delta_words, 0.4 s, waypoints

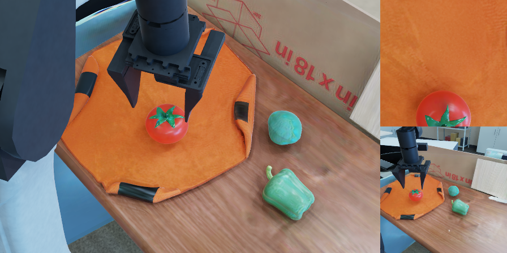R -40 503 403, 4 99 10, 95 -1 -32, 74. Camera 588, 0 81 59, 100 0 0

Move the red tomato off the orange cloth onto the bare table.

R right 4 down 60 away 11 tipaway 1
